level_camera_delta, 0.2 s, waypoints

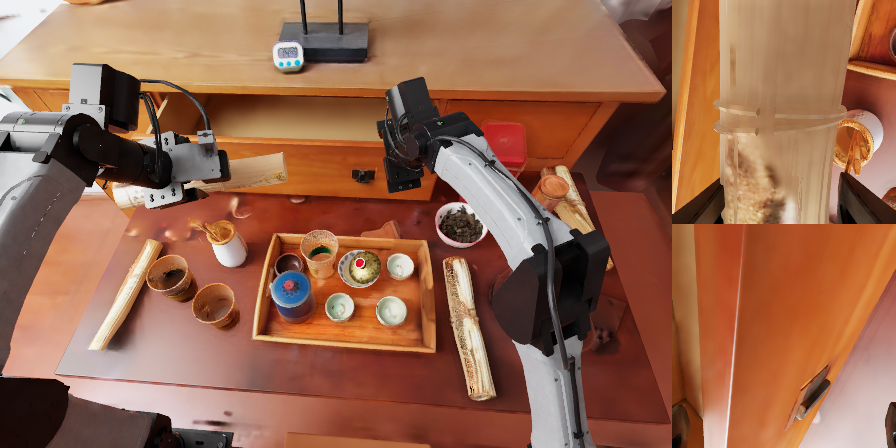R 100 535 527, -14 78 61, 17 63 -76, 93. L -244 437 390, 25 83 51, 16 48 -86, 52. Camera 698, -2 83 56, 100 3 0

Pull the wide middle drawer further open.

R512530507496503498501 L500500500500500500490
